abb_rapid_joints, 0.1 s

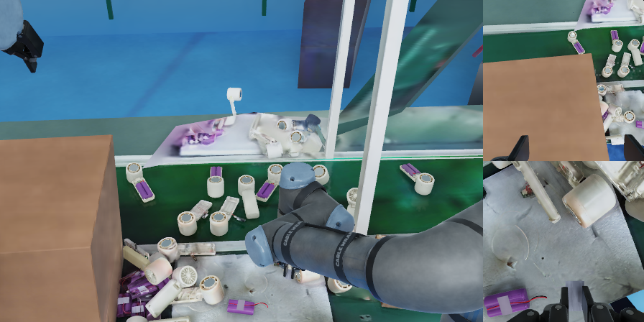R joints -59 -93 -120 -58 90 54, 454 -171 131, 0 0 -100, -39 -92 0, 17. L joints 71 -101 46 -61 -82 -16, 382 342 733, 46 -1 -89, -2 -100 0, 88. Camera -400 -29 1120, 80 -2 -60, -2 -100 0
T_ROB_R: MoveAbsJ [-58.9,-92.9,-119.9,-57.5,90.0,53.8], vmax, fine, tool0;
T_ROB_R: g_MoveTo 16.6;
T_ROB_L: MoveAbsJ [71.1,-101.5,46.1,-60.7,-81.7,-16.3], vmax, fine, tool0;
T_ROB_L: g_MoveTo 87.6;

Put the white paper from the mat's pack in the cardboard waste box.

T_ROB_R: MoveAbsJ [-73.2,-92.9,-119.6,-57.7,90.0,47.6], vmax, fine, tool0;
T_ROB_R: g_MoveTo 0.0;
